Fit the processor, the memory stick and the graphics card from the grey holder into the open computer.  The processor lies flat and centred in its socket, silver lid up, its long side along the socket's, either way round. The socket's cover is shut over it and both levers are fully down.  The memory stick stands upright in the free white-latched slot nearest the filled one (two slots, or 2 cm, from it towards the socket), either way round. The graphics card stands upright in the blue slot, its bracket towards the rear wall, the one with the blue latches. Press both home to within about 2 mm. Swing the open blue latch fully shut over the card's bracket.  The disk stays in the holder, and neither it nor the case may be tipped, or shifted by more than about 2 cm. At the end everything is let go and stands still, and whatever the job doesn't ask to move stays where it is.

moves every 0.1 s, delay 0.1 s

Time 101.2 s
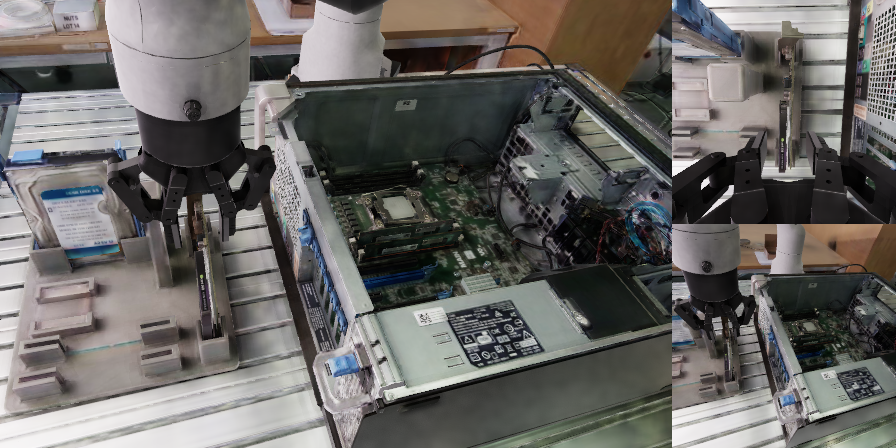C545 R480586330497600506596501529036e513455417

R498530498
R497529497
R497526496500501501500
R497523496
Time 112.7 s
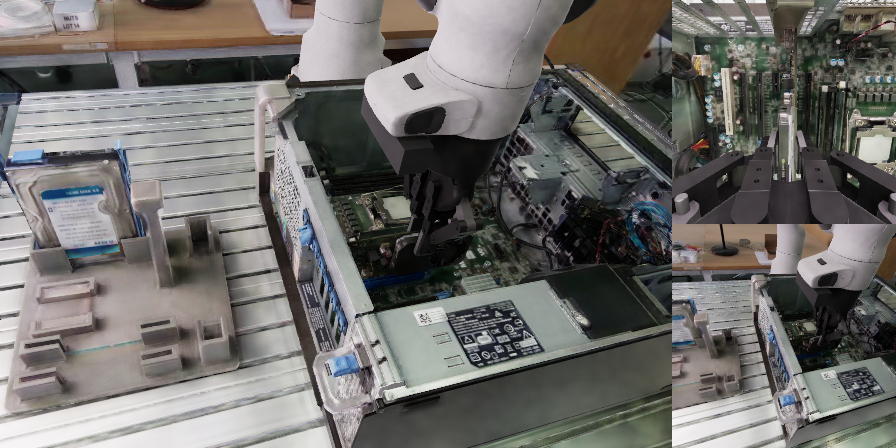C545 R537592340500600500471500596014e524451425

R500499502
R500499502
R500499502
R500499502
R500499502
R500499502
R500499502
R500499502
R500499502
R500499502
R500499502
R498498501
R495498500
R494498499
R492499498
R494500498
R495501499
R497501499
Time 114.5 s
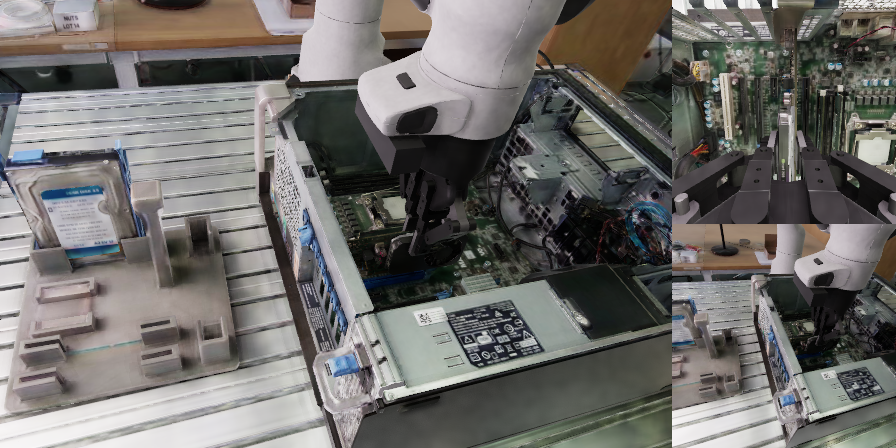C545 R536592339500600501472499596014e524451425

R497501499
R497501499
R497501499
R497501499
R498501499
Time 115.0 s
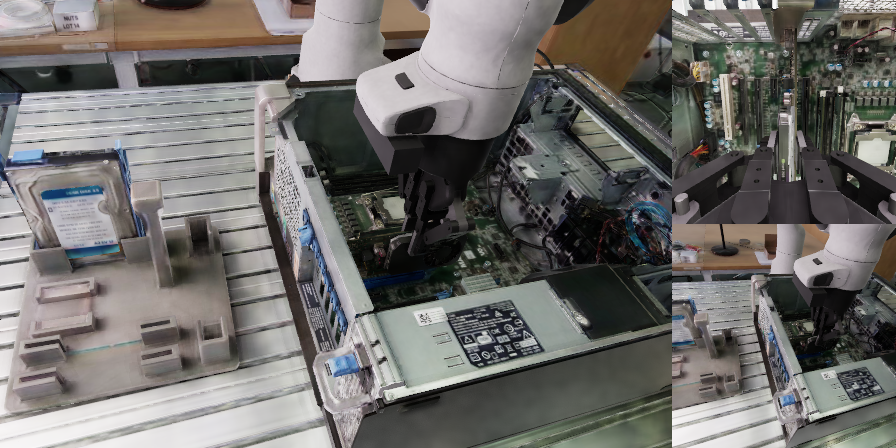C545 R536592339500600501471500596014e524451425

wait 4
R501502500
R500504499
R500505499
R500507499
